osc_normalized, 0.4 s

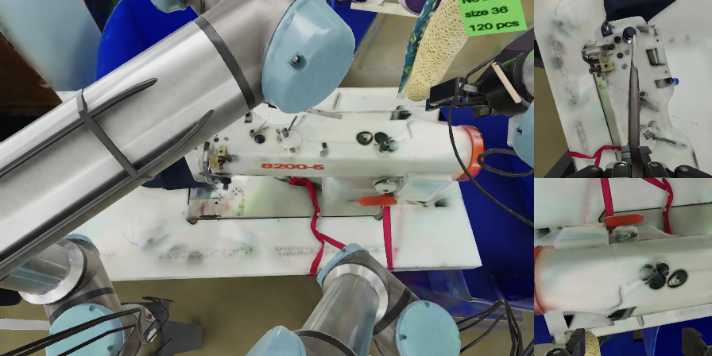R 367 -346 391, 40 12 -91, 5 99 15, 88. L 374 -32 411, 0 0 -100, 97 -26 0, 11. Camera 9 -4 851, 43 -2 -90, -1 -100 2

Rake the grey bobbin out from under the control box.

[-0.139, 0.471, -0.218, 0.671, 0.386, -0.357, -1.00, -0.001, -0.002, 0.000, 0.000, 0.000, 0.000, 1.00]
